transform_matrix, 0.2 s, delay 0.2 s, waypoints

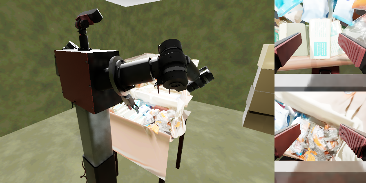R 492 -151 122, 28 1 -96, 40 -91 11, 79. L 327 28 -37, 53 5 -84, -1 -100 -6, 75. Camera -430 -635 506, 72 60 -34, 64 -77 0
right matrix: 0.871 0.404 0.279 0.492 0.419 -0.908 0.007 -0.151 0.256 0.111 -0.960 0.122; gripper: 0.079
left matrix: 0.846 -0.013 0.534 0.327 -0.044 -0.998 0.047 0.028 0.532 -0.063 -0.845 -0.037; gripper: 0.075

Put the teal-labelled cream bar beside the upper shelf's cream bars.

right matrix: 0.873 0.402 0.276 0.493 0.417 -0.909 0.006 -0.151 0.253 0.110 -0.961 0.122; gripper: 0.080
left matrix: 0.846 -0.014 0.533 0.328 -0.043 -0.998 0.042 0.028 0.532 -0.059 -0.845 -0.040; gripper: 0.078
